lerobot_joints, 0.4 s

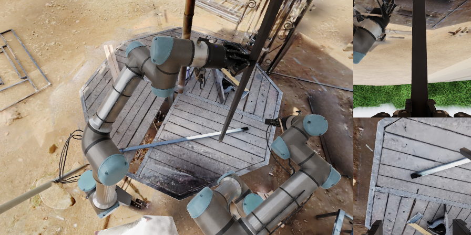R joints 46 -126 110 -95 -70 -41, 379 -494 422, 49 2 -87, -1 100 1, 87. L joints -132 -112 -27 -59 62 11, 358 -229 834, 31 -91 -28, 95 31 3, 21. Camera -149 -61 1298, 49 7 -87, 15 -99 0
{"right_j1.pos": 45.9, "right_j2.pos": -126.3, "right_j3.pos": 109.8, "right_j4.pos": -94.7, "right_j5.pos": -69.6, "right_j6.pos": -40.8, "right_grip.pos": 100, "left_j1.pos": -131.7, "left_j2.pos": -112.2, "left_j3.pos": -27.1, "left_j4.pos": -59.4, "left_j5.pos": 61.7, "left_j6.pos": 10.9, "left_grip.pos": 24}

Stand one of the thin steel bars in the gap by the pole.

{"right_j1.pos": 45.9, "right_j2.pos": -126.3, "right_j3.pos": 109.8, "right_j4.pos": -94.7, "right_j5.pos": -69.6, "right_j6.pos": -40.8, "right_grip.pos": 100, "left_j1.pos": -128.4, "left_j2.pos": -110.2, "left_j3.pos": -30.2, "left_j4.pos": -58.6, "left_j5.pos": 65.1, "left_j6.pos": 9.5, "left_grip.pos": 0}
